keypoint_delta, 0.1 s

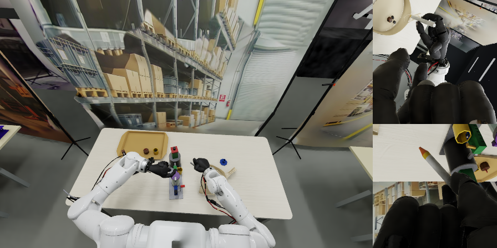R 83 1026 524, -76 62 19, -17 9 -98, 7, tips 21 -128 197, 18 -146 190, -3 -123 128, 10 -123 116, 29 -121 107. L -56 945 449, 63 76 17, 76 -57 -32, 24, tips -1 129 219, -3 157 202, -14 122 126, 0 125 114, 14 123 106. Camera 1255, 2 75 66, 100 -3 0

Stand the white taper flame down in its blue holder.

R517512499502496511501495523t500500500i500500500 L500500500503497499497502502t500500500i500500500
